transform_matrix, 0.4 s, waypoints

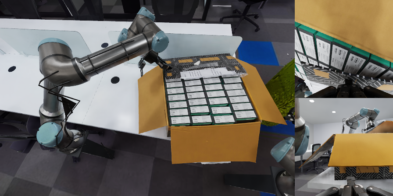R 341 -624 84, -22 98 0, 98 22 0, 0. L 477 55 267, 4 -74 -67, 85 38 -37, 0. Camera -62 20 879, 46 18 -87, 19 -98 -10
right matrix: 0.004 0.976 -0.220 0.341 -0.002 0.220 0.976 -0.624 1.000 -0.003 0.002 0.084; gripper: 0.000
left matrix: -0.529 0.847 0.040 0.477 0.552 0.380 -0.743 0.055 -0.645 -0.371 -0.669 0.267; gripper: 0.000

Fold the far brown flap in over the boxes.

right matrix: 0.003 0.976 -0.220 0.341 -0.003 0.220 0.976 -0.624 1.000 -0.002 0.003 0.083
left matrix: -0.528 0.848 0.041 0.468 0.582 0.397 -0.710 0.048 -0.618 -0.351 -0.703 0.244
